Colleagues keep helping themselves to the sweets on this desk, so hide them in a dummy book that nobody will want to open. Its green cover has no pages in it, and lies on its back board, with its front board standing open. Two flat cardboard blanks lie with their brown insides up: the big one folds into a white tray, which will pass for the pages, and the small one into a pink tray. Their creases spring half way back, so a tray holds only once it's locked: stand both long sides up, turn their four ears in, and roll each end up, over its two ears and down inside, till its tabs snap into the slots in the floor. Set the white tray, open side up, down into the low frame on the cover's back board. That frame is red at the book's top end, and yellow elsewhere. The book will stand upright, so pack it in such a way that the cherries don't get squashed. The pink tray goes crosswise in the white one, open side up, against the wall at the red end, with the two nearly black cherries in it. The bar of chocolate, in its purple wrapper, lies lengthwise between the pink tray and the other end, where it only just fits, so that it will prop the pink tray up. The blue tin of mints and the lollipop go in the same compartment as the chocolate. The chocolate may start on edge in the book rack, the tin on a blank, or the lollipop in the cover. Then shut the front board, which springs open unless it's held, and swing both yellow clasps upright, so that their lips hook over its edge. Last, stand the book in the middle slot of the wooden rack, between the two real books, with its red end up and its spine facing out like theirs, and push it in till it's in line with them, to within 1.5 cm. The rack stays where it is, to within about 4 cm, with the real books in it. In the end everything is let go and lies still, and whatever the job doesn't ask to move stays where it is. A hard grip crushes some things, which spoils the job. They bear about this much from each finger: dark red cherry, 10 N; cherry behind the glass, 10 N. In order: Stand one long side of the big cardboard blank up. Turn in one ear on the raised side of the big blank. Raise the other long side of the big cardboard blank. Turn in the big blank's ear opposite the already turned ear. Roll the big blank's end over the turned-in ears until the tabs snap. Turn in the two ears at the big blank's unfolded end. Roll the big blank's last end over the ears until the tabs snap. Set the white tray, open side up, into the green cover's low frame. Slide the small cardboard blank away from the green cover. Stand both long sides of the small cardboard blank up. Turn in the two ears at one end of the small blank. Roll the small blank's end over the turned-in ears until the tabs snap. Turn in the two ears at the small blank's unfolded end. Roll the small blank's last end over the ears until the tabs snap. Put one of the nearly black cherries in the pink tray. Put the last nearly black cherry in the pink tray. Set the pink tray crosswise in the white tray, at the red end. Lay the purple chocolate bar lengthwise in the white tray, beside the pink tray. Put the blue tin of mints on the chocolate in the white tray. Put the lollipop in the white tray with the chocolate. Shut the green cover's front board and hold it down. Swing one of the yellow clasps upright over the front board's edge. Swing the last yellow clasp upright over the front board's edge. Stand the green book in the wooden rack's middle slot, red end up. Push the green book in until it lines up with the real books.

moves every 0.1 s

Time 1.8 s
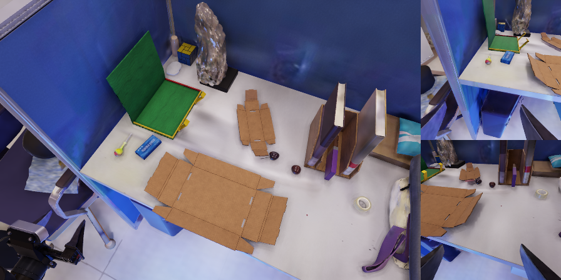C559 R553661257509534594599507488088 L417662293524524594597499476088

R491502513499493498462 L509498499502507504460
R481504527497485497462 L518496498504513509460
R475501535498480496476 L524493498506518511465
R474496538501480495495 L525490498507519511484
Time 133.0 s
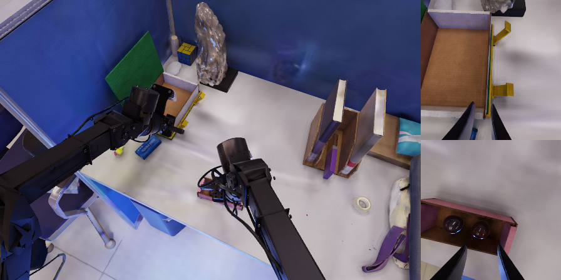C559 R516673311496597523600505496036 L471668368528573563591500459021

R499491501509479504500
R498491501509478504500
R497492501508478503500
R497492501508478503500
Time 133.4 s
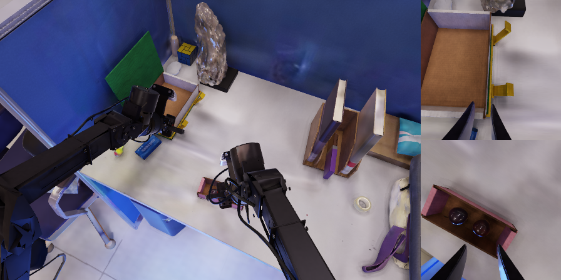C559 R517672311486595529598509519036 L471668368528573563591500459021

R498493499508478503500
R498492499509478504500
R498491500509478504500
R497492500509478504500
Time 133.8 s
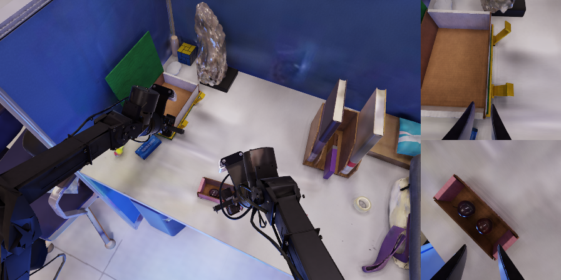C559 R517671310473591531588510547036 L471668368528573563591500459021

R497492499508478504500
R497492498508478504500
R497492498508478504500
R497492497509478504500
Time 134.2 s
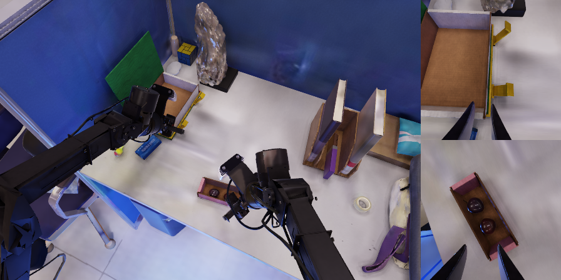C559 R517670308461587529572509569036 L471668368528573563591500459021

R497493497508478504500
R497493497508478504500
R497493496508478504500
R497495496507478504500
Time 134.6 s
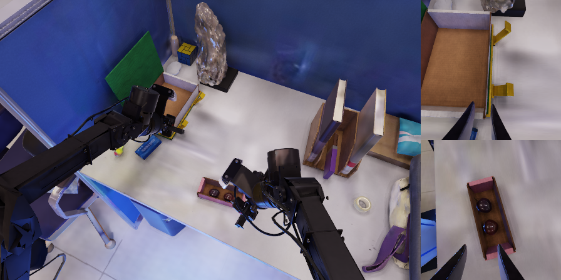C559 R518668307450583526551504586036 L471668368528573563591500459021

R496495496506479504500
R496495496505481504500
R496496496504486503500
R496496496503491503500
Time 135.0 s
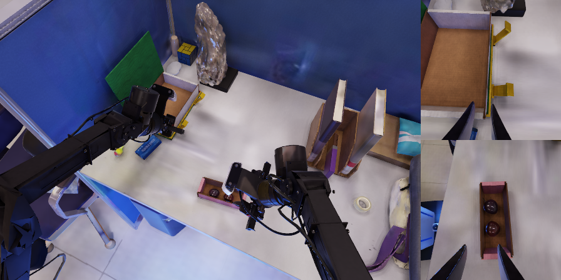C559 R518668307444580520533500594036 L471668368528573563591500459021

R497496498501495503500
R497497499500497502500
R497497499
R497498499
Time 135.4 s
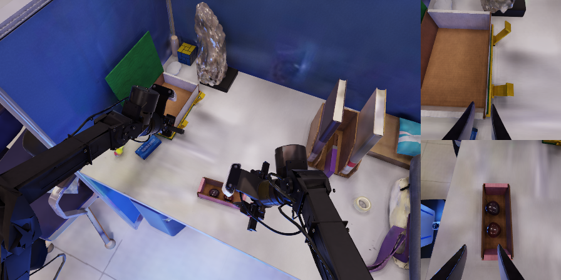C559 R518667306442580519530499595036 L471668368528573563591500459021

R497498499
R498498499
R499498499
hold
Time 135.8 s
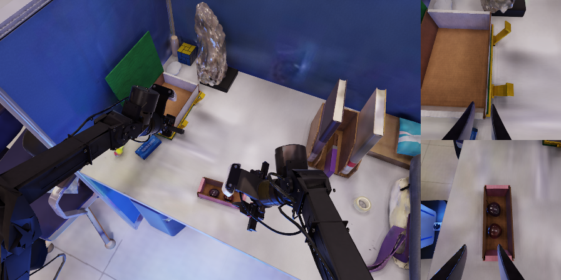C559 R517667306442579518530500595036 L471668368528573563591500459021

hold
hold
hold
R491511503500500501482 L505510509500500500494
R485520505500500501482 L509519515500501501494
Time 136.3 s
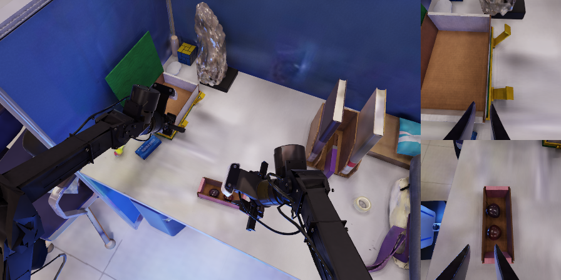C559 R516669307441579518530500596025 L472668370528572563591500459018

R485521505500500500489 L508522514
R488517505 L506520512
R490514506 L506513512
R492515505 L505512510
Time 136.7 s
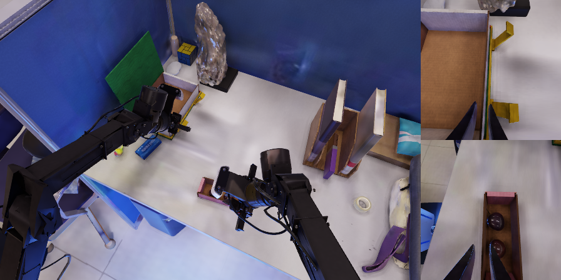C559 R511674308440578518529500596018 L474675375528572563591501459016

R494513503 L504513508
R496511503 L503511506499501500500
R498508503 L501508504
R498508502 L501508504
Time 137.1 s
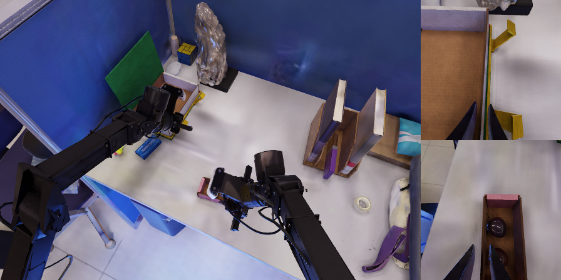C559 R509677309440578518529500596018 L475677377529572563591500458016

R498508502 L502508504
R496509503 L502510504
R496510502 L502510504
R499507502 L501507503
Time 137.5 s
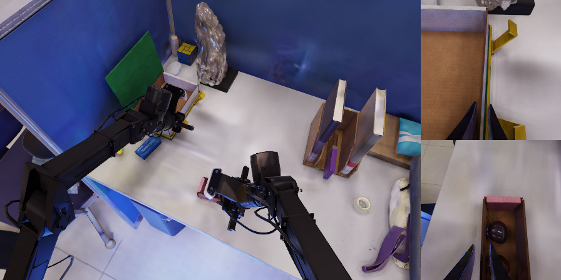C559 R507679309440578518529500596018 L476679378529572563591500458016

R501504501 L500505501
R502503501 L500503500
R502503501 L500503500
R502503501 L499504500
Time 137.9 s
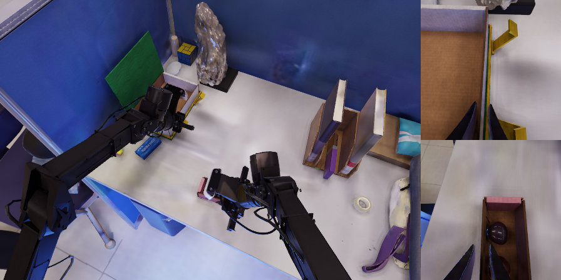C559 R507680309440578518529500596018 L476679379529572563591500458016

R502503501 L499503500
R501502501 L500502500
hold
hold
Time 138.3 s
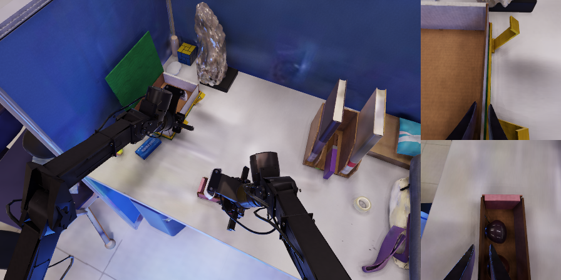C559 R507680309441579518530500595018 L476680379528573562591500458016

hold
hold
R500500500500500500482 L500500499501501500483
R500500500500500500482 L500500500501501500483
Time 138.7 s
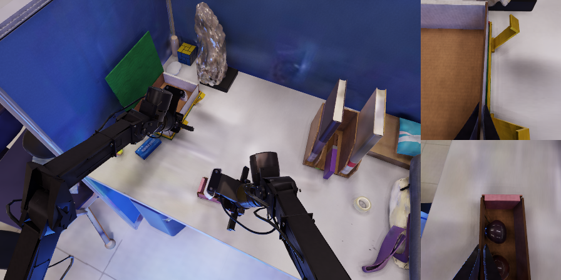C559 R507680309441579519530500595004 L476681379529573562591501458004

R500500500500500500494 L500499500500500500495
L500497500
L500498500
hold
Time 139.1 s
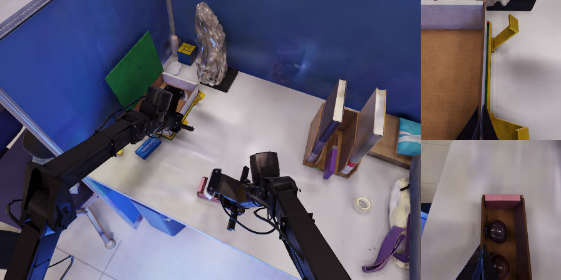C559 R507680309441579519530500595002 L476681379529573562590501457002

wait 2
R500489499 L500500500
R500477499 L500501500
R509471493500508501499 L506502496499503500498
R516470489501514501499 L511501492499506501498
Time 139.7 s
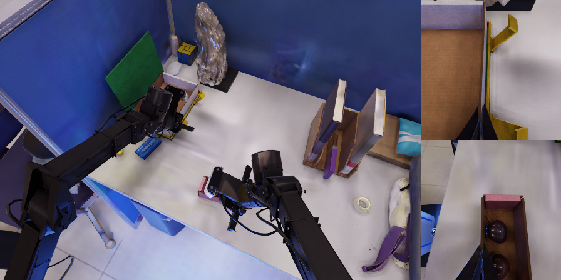C559 R509674307442579520534501594002 L477681378529573562590501457002

R522479487501519501499 L517502486499509500498
R525487488502521500499 L520503482499511500498
R525490488502522500499 L525501476499514499498
R525489489502522500499 L529501471498517499498
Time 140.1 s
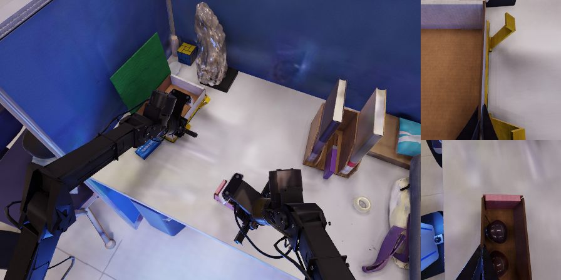C559 R518670300450580534558501582002 L481681374533573559586502449002

R525488490502522501499 L531501466498520499498
R525489489502521501499 L530501464498521499498
R525489488502521500499 L526501463498521499498
R525489488502522500499 L523501462498521499498
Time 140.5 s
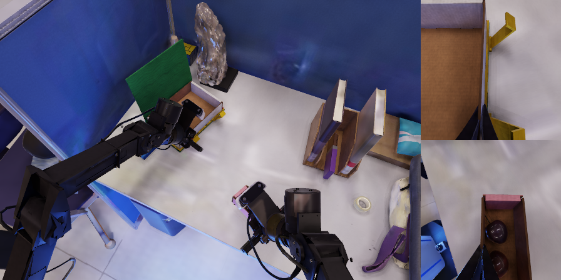C559 R526668295459580545575501566002 L489681365543574552575502434002

R526489488503522500499 L520501460499522499498
R526490488503522500499 L519501459499522499498
R526490488502522500499 L516501458499522499498
R526490488502522500499 L514501458498522499498
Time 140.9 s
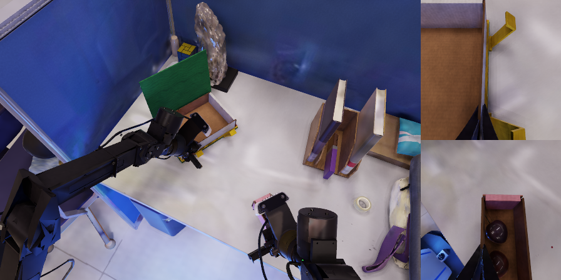C559 R536665289475579556591500541002 L494681351555574539556502417002

R527490487502522500499 L511501458498521499498
R527490486502522500499 L509501457498521499498
R527491486501522500499 L507501457498521499498
R527492484501522500499 L504501457498522499498
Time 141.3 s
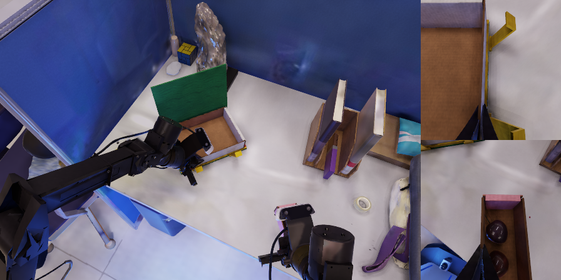C559 R544662284489579561598500518002 L496681340561574528540502408002

R525493485501520500499 L502501455498522499498
R522493487501518500499 L500501455498521499498
R516495492501513500499 L499501454498521499498
R512496495500509500499 L497501454498521499498
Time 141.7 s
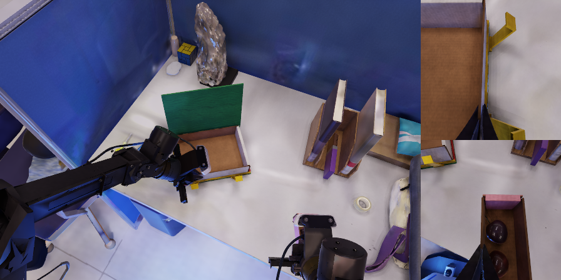C559 R552660279503579562600500495002 L495681325566574512515502401002

R507497498500505500499 L495500454497521499498
R504497500 L493500454497521500498
R502495502 L491501455497521499498
R503495502 L490501455497521499498
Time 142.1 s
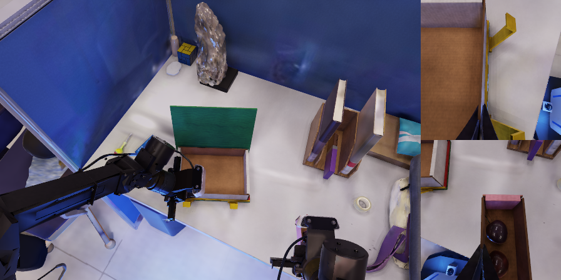C559 R553660278504580560600501493002 L492681311567574497493502400002

R503495502 L489500456497519499498
R502496502 L488500457497518499498
R501497502 L488499460497517499498
R501498502 L488499464497516499498
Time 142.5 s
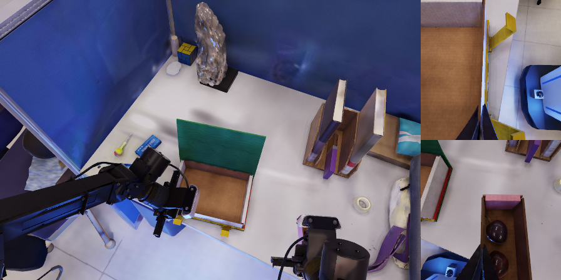C559 R553660278505579561600500492002 L488681299564575484474502403002

L489499468497513499498
L490499471496512498498
L492499475496510498498
L493498477496509499498
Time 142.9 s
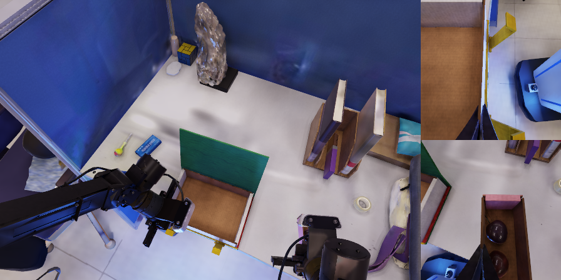C559 R554659279505579562600500492002 L485681292562575477463502407002

L495498481496506499498
L496498484496505499498
L498499488496504498498
L499499490496503498498
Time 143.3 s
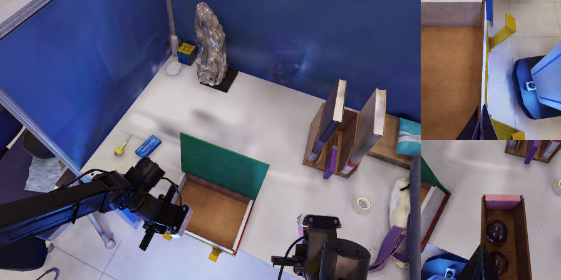C559 R554659279505579562600500492002 L484681290562575475460502408002

L499499491496502499498
L499498492496502499498
L499498492496502499498
L499498492496502499498
